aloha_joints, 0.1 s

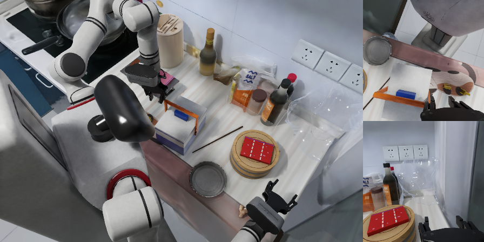R joints -10 121 -56 -104 -103 -59 121, 426 -329 134, 93 26 -27, 26 -97 -3, 63. L joints -70 -57 107 112 68 105 -122, 224 159 206, -2 -8 -100, -63 77 -5, 34. Camera 9 -397 978, 27 46 -84, 86 -50 0
[-1.220, -0.999, 1.861, 1.957, 1.179, 1.831, -2.122, 0.54, -0.178, 2.110, -0.981, -1.812, -1.793, -1.037, 2.117, 1.00]

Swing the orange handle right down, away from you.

[-1.408, -1.197, 1.977, 1.735, 1.266, 1.860, -2.009, 0.52, -0.178, 2.110, -0.981, -1.812, -1.793, -1.037, 2.117, 1.00]
